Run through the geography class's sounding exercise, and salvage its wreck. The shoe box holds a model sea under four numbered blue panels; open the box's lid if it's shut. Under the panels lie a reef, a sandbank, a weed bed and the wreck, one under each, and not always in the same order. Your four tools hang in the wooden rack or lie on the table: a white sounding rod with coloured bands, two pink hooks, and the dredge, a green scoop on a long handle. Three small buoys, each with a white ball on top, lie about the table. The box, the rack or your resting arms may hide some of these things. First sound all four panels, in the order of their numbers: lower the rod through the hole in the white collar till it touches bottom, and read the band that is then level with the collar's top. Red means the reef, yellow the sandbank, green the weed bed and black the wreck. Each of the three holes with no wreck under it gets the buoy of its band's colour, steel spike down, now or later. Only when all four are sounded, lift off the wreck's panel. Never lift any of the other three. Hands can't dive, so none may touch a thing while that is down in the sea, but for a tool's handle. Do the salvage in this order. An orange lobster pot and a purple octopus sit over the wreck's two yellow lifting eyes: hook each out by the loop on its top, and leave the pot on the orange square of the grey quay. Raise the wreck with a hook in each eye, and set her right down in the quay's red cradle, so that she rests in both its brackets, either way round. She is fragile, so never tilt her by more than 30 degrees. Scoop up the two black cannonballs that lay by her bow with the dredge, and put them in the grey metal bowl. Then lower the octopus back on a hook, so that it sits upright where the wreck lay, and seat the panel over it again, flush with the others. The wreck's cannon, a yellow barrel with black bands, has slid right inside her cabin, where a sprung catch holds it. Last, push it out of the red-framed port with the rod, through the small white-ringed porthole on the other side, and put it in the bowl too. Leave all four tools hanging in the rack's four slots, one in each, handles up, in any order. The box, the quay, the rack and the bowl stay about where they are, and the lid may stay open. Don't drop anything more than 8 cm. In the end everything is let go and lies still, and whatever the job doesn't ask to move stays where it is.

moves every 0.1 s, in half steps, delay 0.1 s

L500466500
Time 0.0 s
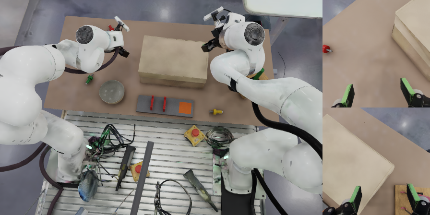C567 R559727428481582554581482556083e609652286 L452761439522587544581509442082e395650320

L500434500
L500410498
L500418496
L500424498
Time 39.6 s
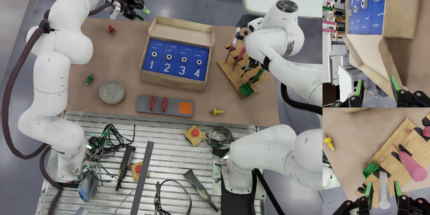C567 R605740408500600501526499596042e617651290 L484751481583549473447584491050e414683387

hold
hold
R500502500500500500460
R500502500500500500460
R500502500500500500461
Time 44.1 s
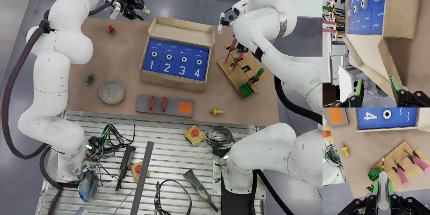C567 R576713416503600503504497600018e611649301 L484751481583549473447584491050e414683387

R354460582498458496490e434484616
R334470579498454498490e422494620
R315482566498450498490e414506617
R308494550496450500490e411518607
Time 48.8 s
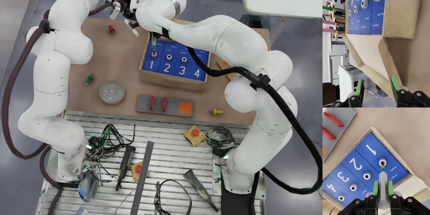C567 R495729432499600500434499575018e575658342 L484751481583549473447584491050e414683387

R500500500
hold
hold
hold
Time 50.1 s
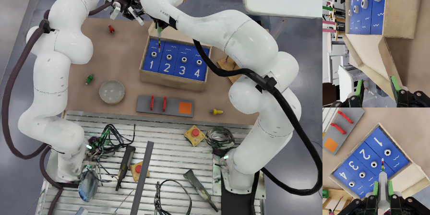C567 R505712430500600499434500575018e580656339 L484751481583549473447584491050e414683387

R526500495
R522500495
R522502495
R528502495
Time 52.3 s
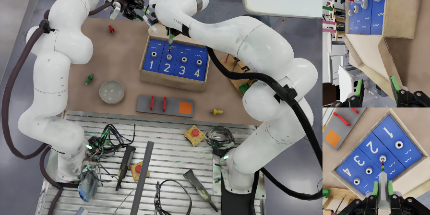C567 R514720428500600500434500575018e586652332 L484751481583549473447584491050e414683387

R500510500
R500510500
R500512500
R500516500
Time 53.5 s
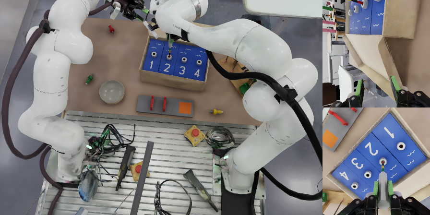C567 R514727428499600500434500575018e586652332 L484751481583549473447584491050e414683387

R500516500
R500514500
R500510500
R500512500
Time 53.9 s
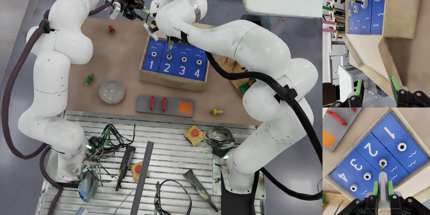C567 R514730428499600500434500575018e586652332 L484751481583549473447584491050e414683387

R500514502
R500518502
R500516502
R500514500
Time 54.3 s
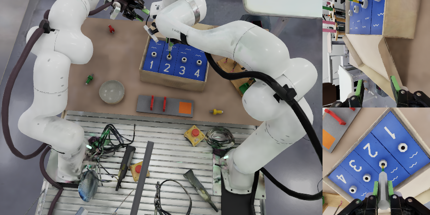C567 R514733428499600500434500575018e586652333 L484751481583549473447584491050e414683387

R500514500
R500512500
R500518500
R500500500
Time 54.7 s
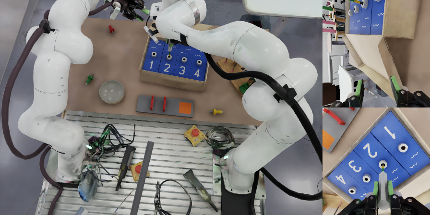C567 R514733428499600500434500575018e586652333 L484751481583549473447584491050e414683387

hold
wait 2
R500460500
R500418500
R502392498
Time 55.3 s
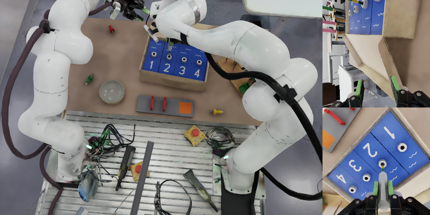C567 R514726429499600500434499575018e587652332 L484751481583549473447584491050e414683387

R506398496
R524444497
R544474494
R556502491
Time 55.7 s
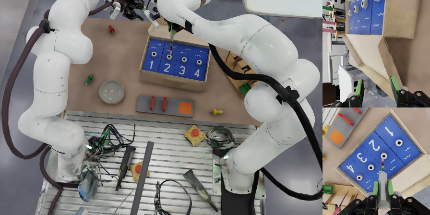C567 R518712428500600499434500575018e589651330 L484751481583549473447584491050e414683387

R550502489
R528502493
R524502497
R522502497
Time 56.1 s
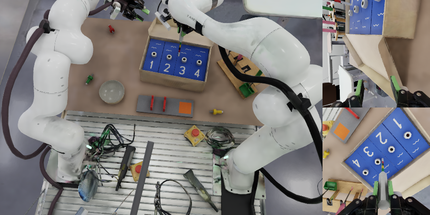C567 R525712426499600499434500575018e593649326 L484751481583549473447584491050e414683387

R530502496
R524500497
R514506497
R510510499
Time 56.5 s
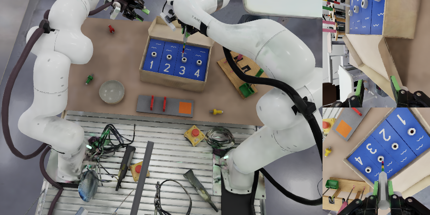C567 R530712425499600499434500575018e595649324 L484751481583549473447584491050e414683387

R510514499
R512512499
R512510497
R508506500
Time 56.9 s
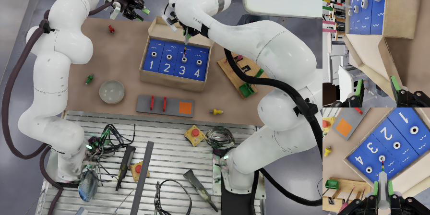C567 R532715425499600499434500575018e596648323 L484751481583549473447584491050e414683387

R504502500
hold
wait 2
R502506500
R504512500
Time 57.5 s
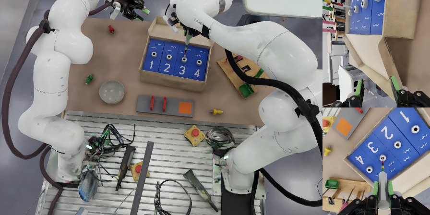C567 R532715425499600499434500575018e596648323 L484751481583549473447584491050e414683387

R502518500
R502516502
R502514502
R502514502
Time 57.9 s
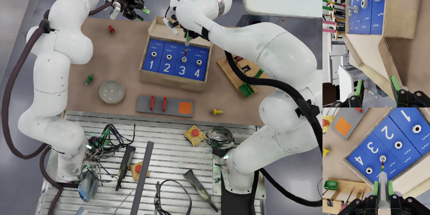C567 R532719425499600500434500575018e596648323 L484751481583549473447584491050e414683387

R500514500
R500516500
R500510500
R500510500
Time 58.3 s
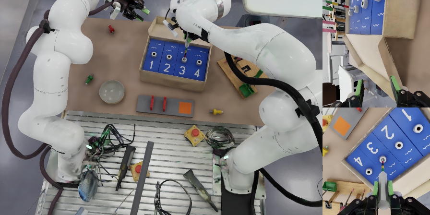C567 R532721425499600500434500575018e596648323 L484751481583549473447584491050e414683387

R500512500
R500516500
R500516500
R500514502
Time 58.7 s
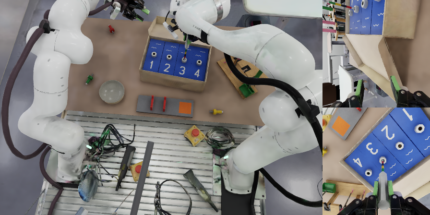C567 R532724425499600500434500575018e596648323 L484751481583549473447584491050e414683387

R500516502
R500512502
R500512502
R500512502
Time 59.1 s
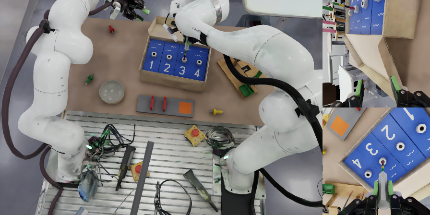C567 R532726425499600500434500575018e596648323 L484751481583549473447584491050e414683387

R500516502
R500516502
R500516502
R500516502
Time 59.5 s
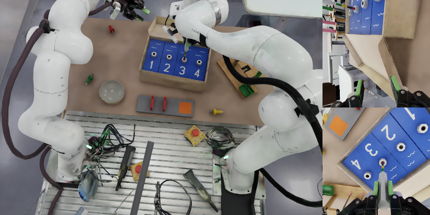C567 R532729425499600500434500575018e596648323 L484751481583549473447584491050e414683387

R500512502
R500510502
R502512500
R502516502
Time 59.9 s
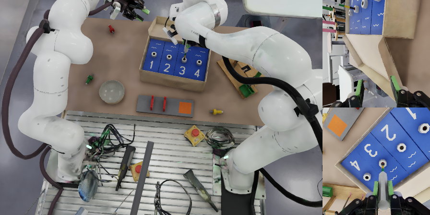C567 R532731425499600500434500575018e596648323 L484751481583549473447584491050e414683387

R500518502
R500516502
R500516502
R500510502
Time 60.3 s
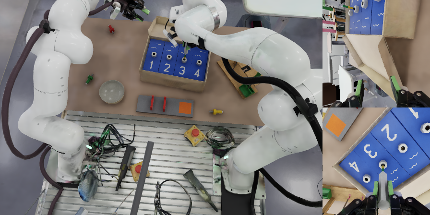C567 R532735425499600500434500575018e595649324 L484751481583549473447584491050e414683387

R500510502
R500512502
R500518502
R500518502
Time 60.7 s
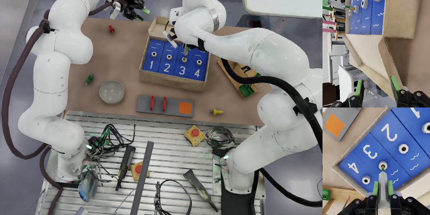C567 R532737425499600500434500575018e595649324 L484751481583549473447584491050e414683387

R500516502
R500514500
R500512500
R500500500
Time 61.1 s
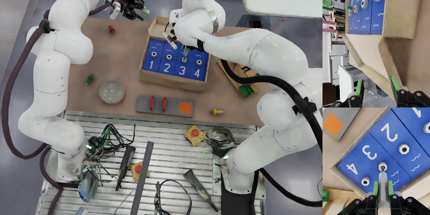C567 R532738425499600500434500575018e595649324 L484751481583549473447584491050e414683387

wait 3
R500456500
R500412500
R502382498
R502390496
R518428497
